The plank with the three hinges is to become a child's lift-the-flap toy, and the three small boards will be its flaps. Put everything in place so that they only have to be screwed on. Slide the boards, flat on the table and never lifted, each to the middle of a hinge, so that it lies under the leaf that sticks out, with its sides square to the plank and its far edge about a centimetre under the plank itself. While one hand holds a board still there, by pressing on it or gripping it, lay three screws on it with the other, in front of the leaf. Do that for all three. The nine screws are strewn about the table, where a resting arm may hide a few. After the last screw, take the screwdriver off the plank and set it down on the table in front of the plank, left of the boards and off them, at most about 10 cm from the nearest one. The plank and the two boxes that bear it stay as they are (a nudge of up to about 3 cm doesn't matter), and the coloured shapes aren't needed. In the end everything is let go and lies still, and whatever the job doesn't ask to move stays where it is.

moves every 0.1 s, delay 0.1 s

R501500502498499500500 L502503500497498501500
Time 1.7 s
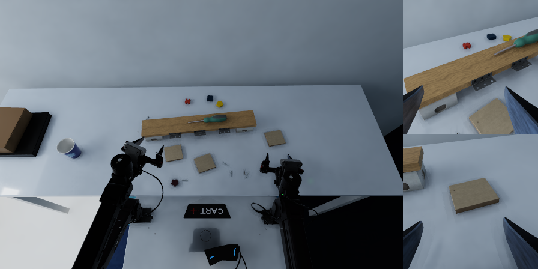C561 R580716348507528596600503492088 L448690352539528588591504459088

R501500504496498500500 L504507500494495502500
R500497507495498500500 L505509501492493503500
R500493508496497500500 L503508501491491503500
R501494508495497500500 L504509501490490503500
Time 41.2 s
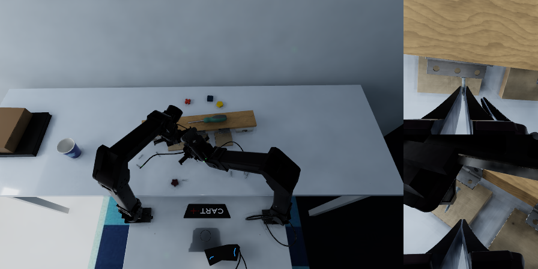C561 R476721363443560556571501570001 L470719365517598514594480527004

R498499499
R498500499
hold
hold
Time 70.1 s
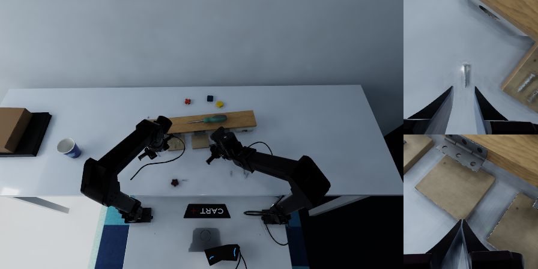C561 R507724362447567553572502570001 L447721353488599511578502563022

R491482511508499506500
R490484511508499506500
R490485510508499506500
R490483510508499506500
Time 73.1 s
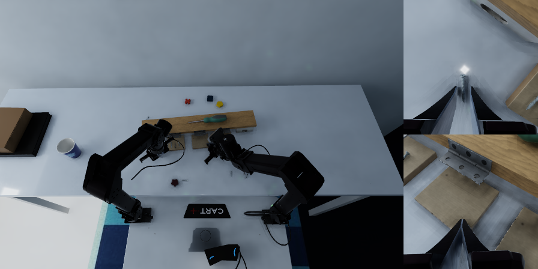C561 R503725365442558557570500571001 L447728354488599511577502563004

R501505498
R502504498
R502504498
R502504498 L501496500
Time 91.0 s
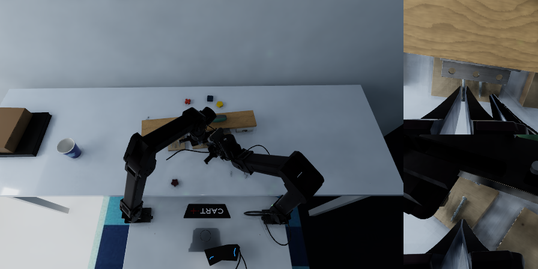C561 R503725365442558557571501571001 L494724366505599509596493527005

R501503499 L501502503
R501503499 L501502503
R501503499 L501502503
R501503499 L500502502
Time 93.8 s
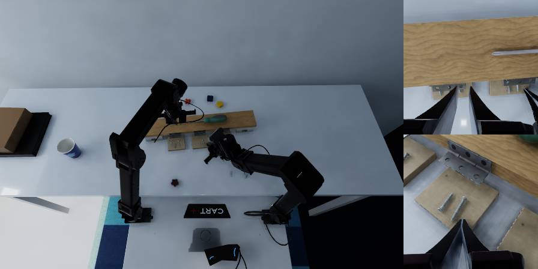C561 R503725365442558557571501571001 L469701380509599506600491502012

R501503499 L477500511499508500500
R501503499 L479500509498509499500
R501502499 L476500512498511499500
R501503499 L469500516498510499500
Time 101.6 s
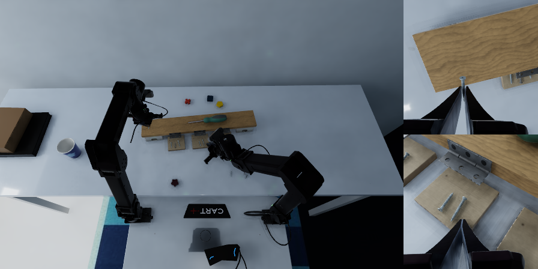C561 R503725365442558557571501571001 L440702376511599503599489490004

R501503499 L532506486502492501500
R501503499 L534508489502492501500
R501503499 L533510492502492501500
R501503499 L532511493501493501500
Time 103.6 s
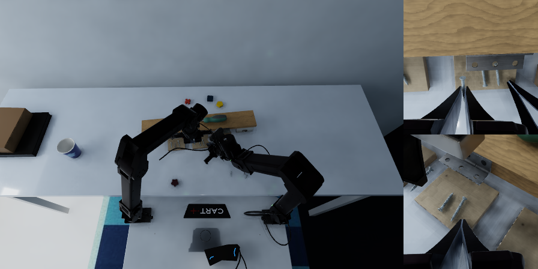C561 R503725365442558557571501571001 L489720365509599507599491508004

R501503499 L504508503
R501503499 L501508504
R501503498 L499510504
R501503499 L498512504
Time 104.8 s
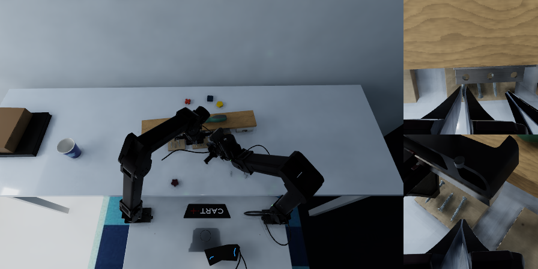C561 R503725365442558557571501571001 L490724366508599508599491508004

R501503499
R501503499
R501503499
R501503499
R501503499 L500500500501499500509
R501503499 L500500500501499500509
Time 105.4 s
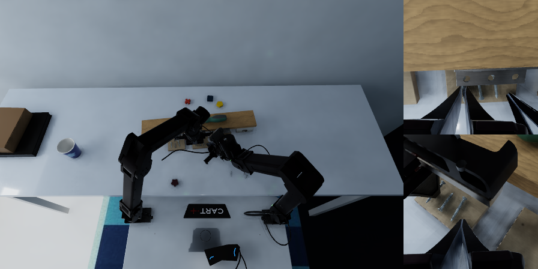C561 R503725365442558557571501571001 L490725366508599509599492509007

R501503499 L500499500500500500506
R501503499
R501503499
R501503499
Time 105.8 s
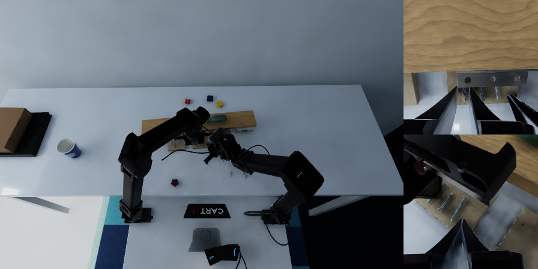C561 R503725365442558557571501571001 L490725366507599509599492509012

R501503499 L500491498
R501503499 L499483496
R501502499 L491483495502501500500
R501503499 L482488495504503501500
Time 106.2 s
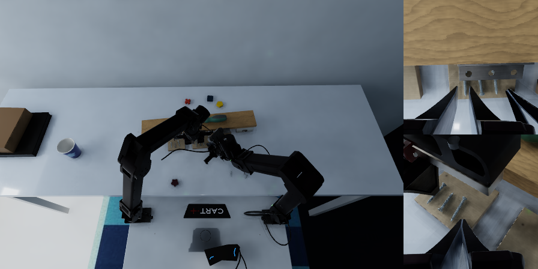C561 R503725365442558557571501571001 L489721365508599509599491509012

R501503499 L474495497506504502500
R501503499 L469498500508505502500
R500499500 L470499501509506501494
R498495502 L473499501510508501494
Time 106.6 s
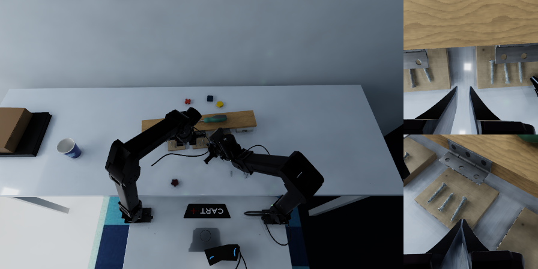C561 R503725365442558557571501571001 L478719363507599516600493503009

R499487501 L481500501513510501500
R499479501 L487500502515511501500
R504476497499502500500 L497499504518513500500
R506473496499505500500 L505499505519513499500
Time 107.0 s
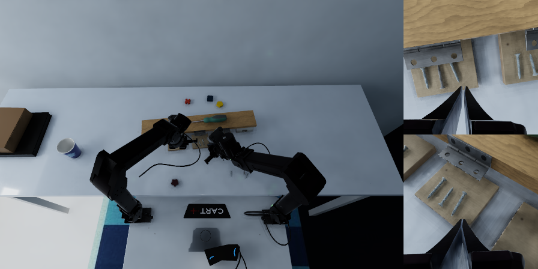C561 R504724364445564554571501570001 L472720362508595531599494490003

R513478490496509497500 L513498505519514498500
R519485485494512494500 L517498505519514498500
R524490482492514493500 L521498506519514497500
R525491482491515494500 L524497506519513496500
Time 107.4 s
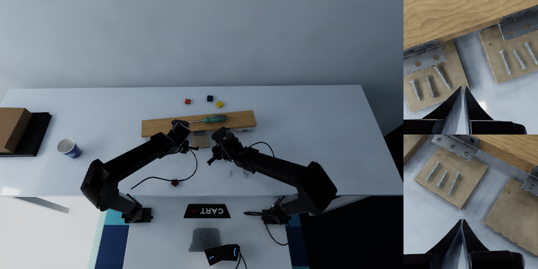C561 R513722357460575552580500561001 L477720362517586548596497471003

R524491482491515495500 L529496507519513495500
R524491482491515495500 L534496507519513494500
R521491484492513496500 L538496507516511494500
R519491487493512498500 L541497507513509495500
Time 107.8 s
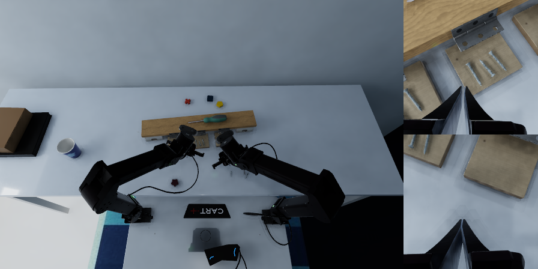C561 R523722348478586545589499546001 L488721363531574560590498456003

R514491490494511499500 L538497507511507496500
R515492490494511499500 L538496507509505496500
R517492488493512499500 L540494507508505496500
R514492491495510500500 L533495506507504497500
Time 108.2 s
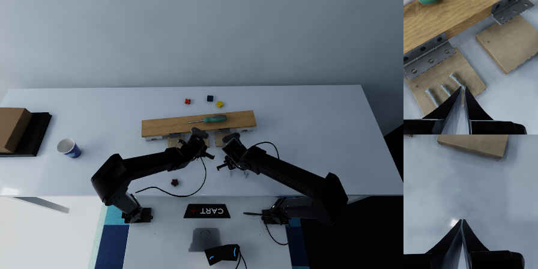C561 R531722342489593536594498533001 L502721365538567564586500448003

R514492490494510500514 L528496505506503497500
R514493489493510501514 L525496505505502497500
R511493491494509501508 L522496504505502497500
R508494493495507502500 L516496504504501498500
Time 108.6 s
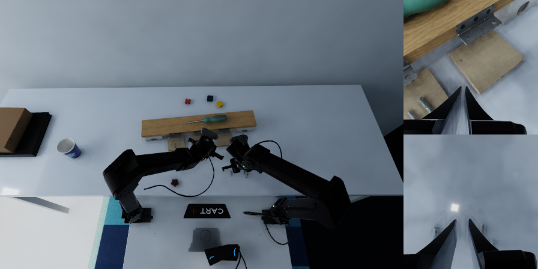C561 R539722336497597526598497521014 L512721366542563565584501445003

R506494495497506502500 L511497504503501498500
R505494497498506502500 L509497503503501499500
R504494498498505502500 L508497502503501499500
R502494500499504503500 L508497502
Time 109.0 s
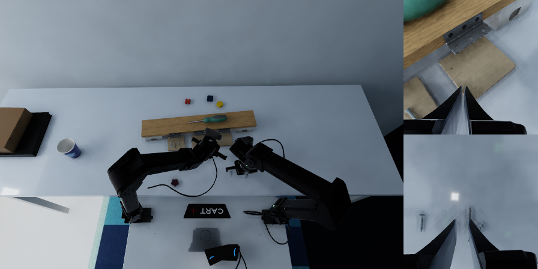C561 R543723333501598518599497514014 L514721366543562566583501444003

R500493501500503503500 L505497503
R499493501501502503500 L503497503
R500494501501503503500 L502497502
R500494502501503503500 L502497502
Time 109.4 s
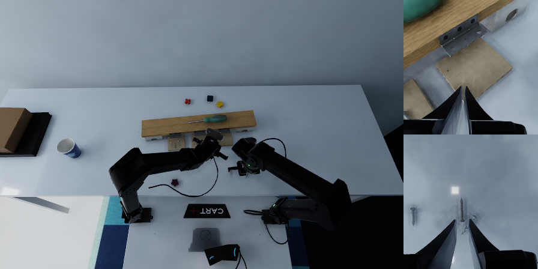C561 R545722331501599514599497510014 L515721367544561566583502444003

R499495503501502503500 L502498502
R497495504502500503500 L501499501
R495495506503500503500
R495495506504499503500
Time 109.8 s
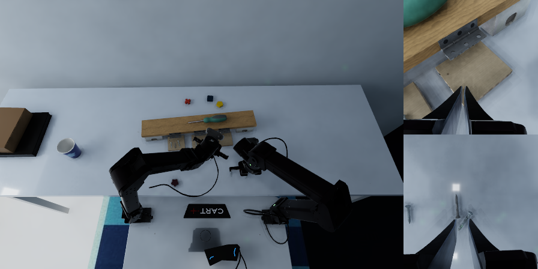C561 R546722330501599512600498508014 L516721367544560567583502444003

R495495506504499503500
R495495506504499503500
R495496506503500502500
R496497504
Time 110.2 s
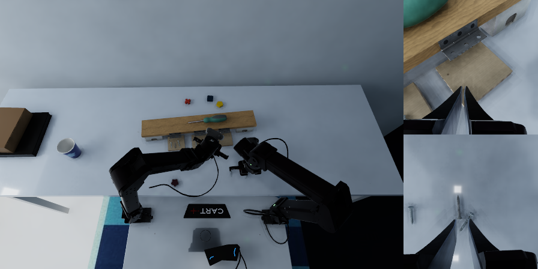C561 R545722331500599514600499508014 L516720367544560567583502444003

R498498503
hold
hold
hold
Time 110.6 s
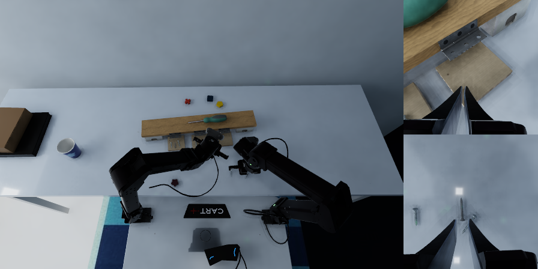C561 R545721331499599515600500508014 L516720367544560567583502444003

hold
L500504499
L500508499
L500508499
L500508499
L501507499
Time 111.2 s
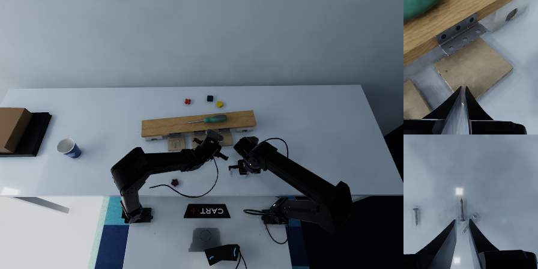C561 R545721331499599515600500508014 L516723367544560567583502444003

L501506498
L500506499
L500505500
L499506500
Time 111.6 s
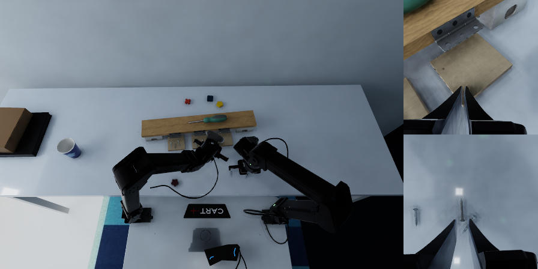C561 R545721331499599516600500508014 L516725366544560567583502444003

L499505500
L499504500
L499504499
L499504499
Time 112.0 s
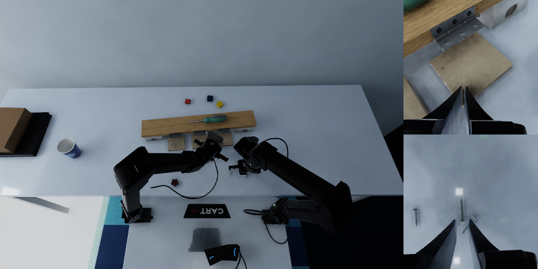C561 R545721332499599516600500508014 L516725367545559567583502444003

L498503499
L499503499
L499503499
L499503499
L499503499
L499503499
L499503499
L499503499
L499502499
L499502499
L499502499
L499502499
L499502499
L499502499
L499502499
L499502499
L499502500
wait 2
R499503501
R498505502500499500500
R499507503500498500500
R499508502
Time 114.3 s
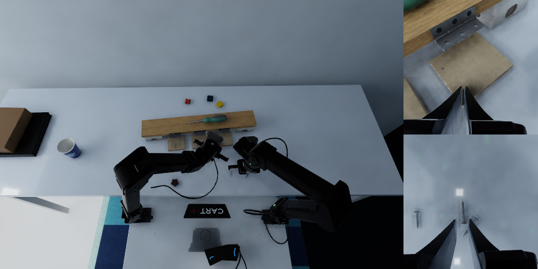C561 R544722332499599516600500509014 L516725367545559567583502444003

R499509502
R499508502499498500500
R500508501
R499509500
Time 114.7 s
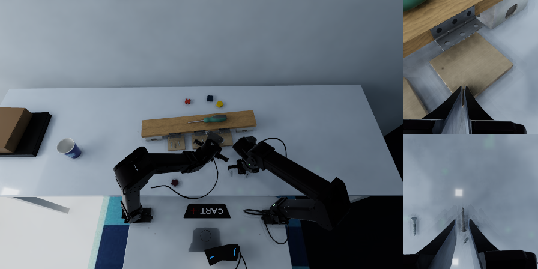C561 R544725334499599516599499510014 L516725367545559567583502444003

R499509498
R499509498
R499508498
R499508498
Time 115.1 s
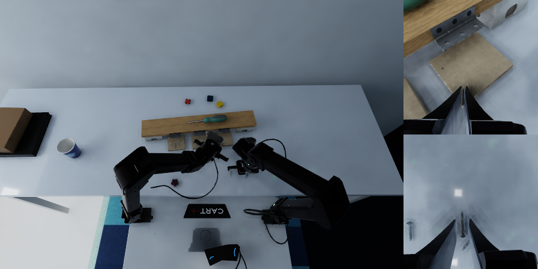C561 R544727334499599516599499510014 L516725367545559567583502444003

R499508498
R499508498
R499509499
R500500500500500500500
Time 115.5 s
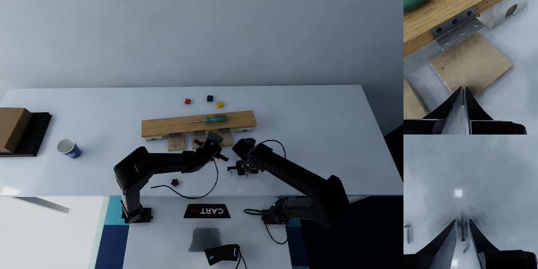C561 R544728334499599517599500510014 L516725367545559567583502444003

R500500500
R501500499
hold
R501501499500500500491
R501501499500500500491
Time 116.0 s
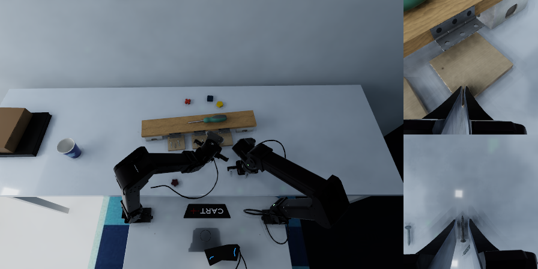C561 R544728334499599517599500510009 L516725367545559567583502444003

hold
hold
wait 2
R500496499
R500491499
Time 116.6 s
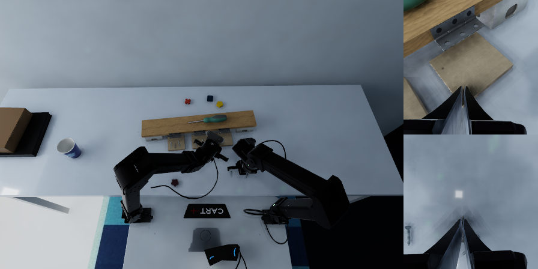C561 R544728334499599517599500510003 L516725367545559567583502444003

R500482497
R500474496
R500482496
R501492497
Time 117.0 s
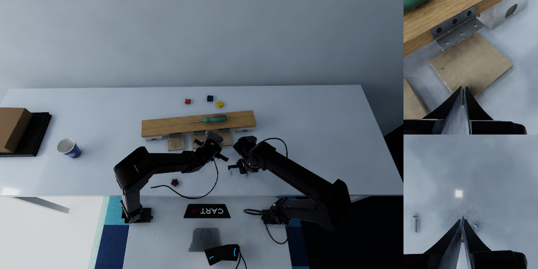C561 R544721333498598517599500511003 L516725367545559567583502444003

hold
hold
R499498501
R499498501
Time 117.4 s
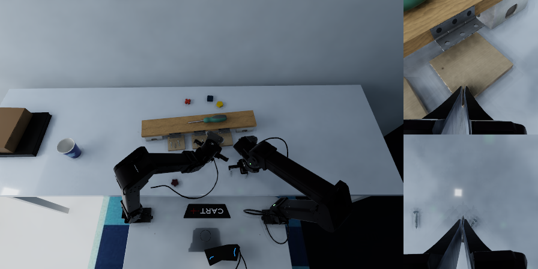C561 R544721333499599516599500511003 L516725367545559567583502444003

hold
hold
hold
R496500510500501501500
R493500520499501503500
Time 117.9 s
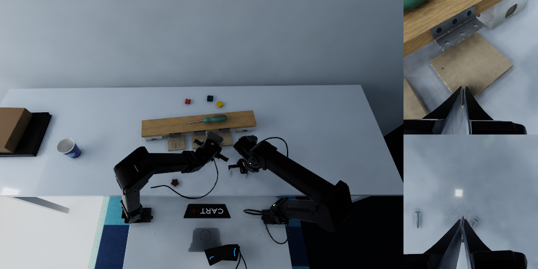C561 R544721334499599516599500510003 L516725367545559567583502444003

R488499530499502506500
R484499535500501508500
R484499532500501507500
R482499531500501508500
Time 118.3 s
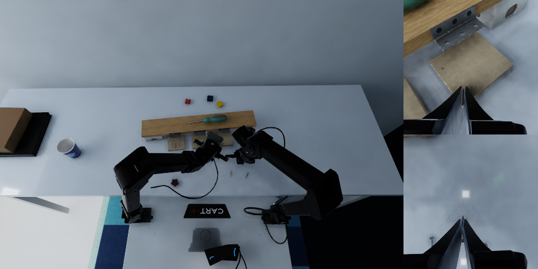C561 R540721345493599515600506506003 L516725367545559567583502444003

R480499532500502510500
R478499535500503512500
R477498534500503512500
R478498531500503512500
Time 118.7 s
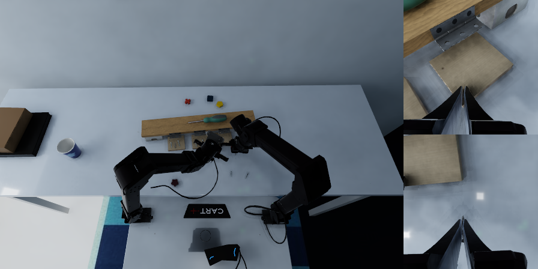C561 R532721358483597515599517501003 L516725367545559567583502444003

R481498526500503511500
R487499516500502507500
R488498513501502507500
R488498512501502507500
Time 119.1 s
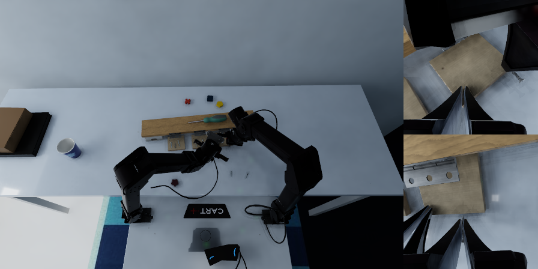C561 R527721364475596516597526498003 L516725367545559567583502444003

R487498513501502507500
R489498511500501506500
R491498509500501505500
R491499505501501506500
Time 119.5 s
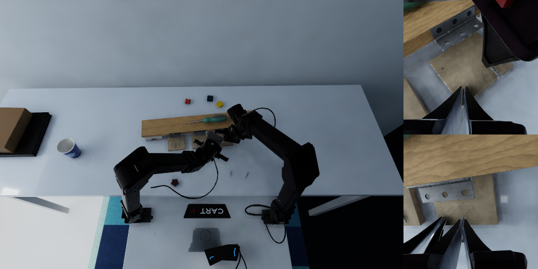C561 R524720368470594516595531495003 L516725367545559567583502444003

R490499503501501506500
R489498501501501507500
R489498501501502507500
R492498500500501505500
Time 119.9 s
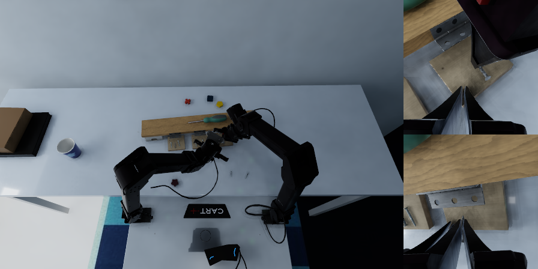C561 R521721369465592517593536493003 L516725367545559567583502444003

R494497500501500504500
R496497500
R497497500
R497497500
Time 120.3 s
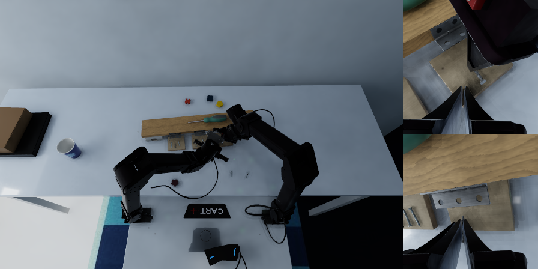C561 R521721369464591518592538493003 L516725367545559567583502444003

R497497500
R498498500
hold
hold
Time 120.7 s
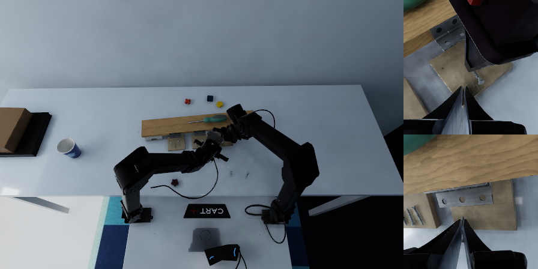C561 R520720369462591518592540493003 L516725367545559567583502444003

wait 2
R500504502
R500507503
R500508503
R501510502
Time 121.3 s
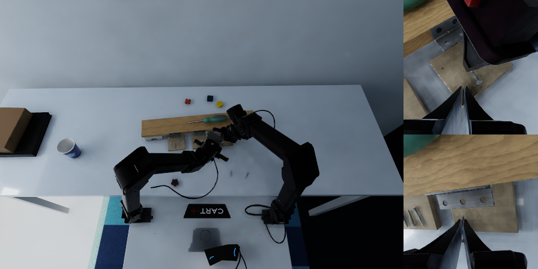C561 R520721369462590519591540493003 L516725367545559567583502444003

R501510502
R500508502
R500507501
R500507501
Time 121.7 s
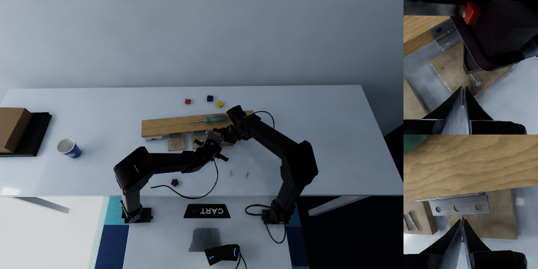C561 R520723370461590519591540493003 L516725367545559567583502444003

R500506500
R500504500
R500503500
R500503500
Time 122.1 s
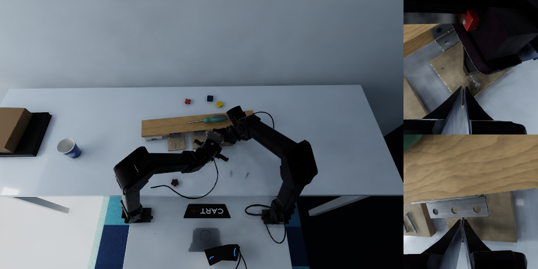C561 R520724370462590519591540493003 L516725367545559567583502444003

R501503500
R501502500
hold
hold
hold
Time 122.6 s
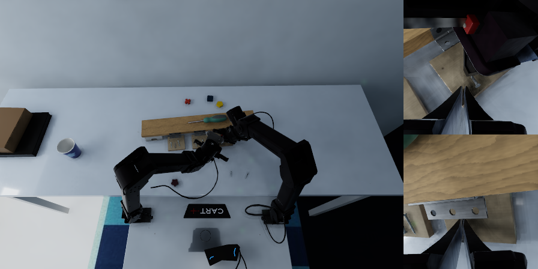C561 R520725370462591518591540493003 L516725367545559567583502444003

hold
R500500500500501500509
R500500500500501500509
R500500500500501500506
hold
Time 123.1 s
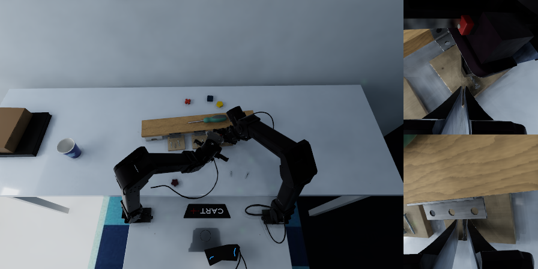C561 R520725370462591518591540493011 L516725367545559567583502444003

hold
hold
R500491499
R501483497
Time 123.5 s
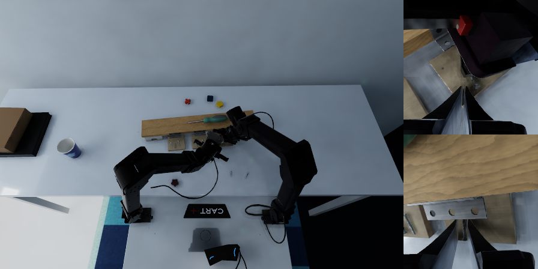C561 R520725370462591518591540493011 L516725367545559567583502444003

R511482497501501496500
R521486499503502494500
R534494500504503490500
R540498501505503488500
